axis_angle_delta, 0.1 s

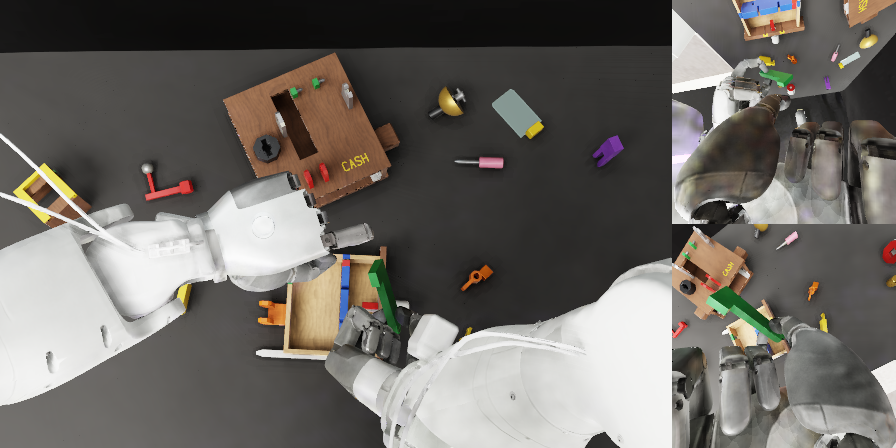R 351 -82 145, 79 -25 -56, -3 -93 37, 7, tips -44 -84 190, -41 -98 189, -23 -75 100, -5 -78 94, 15 -85 83. L 411 -28 260, 7 -48 -87, 46 -76 46, 19, tips -40 83 193, -39 109 193, -17 77 102, 2 78 96, 21 80 84. Camera 260 -6 1026, 23 -3 -97, -11 -99 0

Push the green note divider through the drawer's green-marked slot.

right position: 0.0 0.0 0.0; rotation: -0.32 0.85 -0.42 0.1; gripper: 0.0; index: 0.0 0.0 0.0
left position: -1.5 -1.1 -0.9; rotation: 0.16 -0.50 -0.85 15.3; gripper: 2.1; thumb: 0.0 0.1 0.0; index: 0.0 0.0 0.0; middle: 0.0 0.0 0.0
